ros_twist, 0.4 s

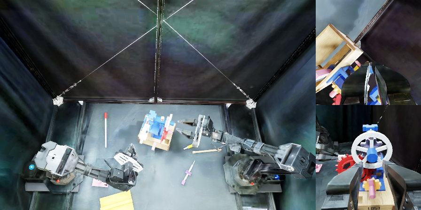R 179 -109 252, 28 96 1, 96 -28 0, 31. L 107 118 154, 89 5 -46, 31 68 67, 0. Camera -214 21 1231, 45 -3 -89, 0 -100 3

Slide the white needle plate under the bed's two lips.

right_twist: {linear: {x: 0.000, y: 0.000, z: 0.000}, angular: {x: 0.00, y: 0.00, z: 0.00}}
right_gripper: {position: 0.032}
left_twist: {linear: {x: -0.024, y: -0.076, z: 0.044}, angular: {x: 0.20, y: -0.86, z: -0.70}}
left_gripper: {position: 0.000}
